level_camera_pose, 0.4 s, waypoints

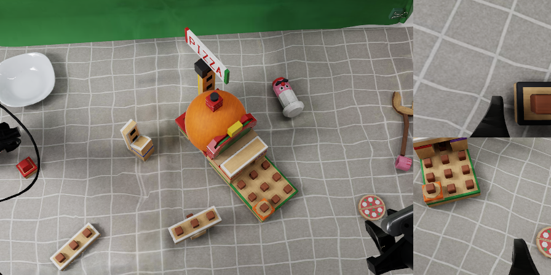R 279 760 167, -29 72 63, 91 0 42, 36. L -431 896 357, -22 87 44, 90 1 44, 58. Camera 929, 0 92 38, 100 0 0
R570690292471572563591500542036 L392724339478587544590501544058

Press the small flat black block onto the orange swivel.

R570690292471571564591501541035 L392726341478587545590500544058
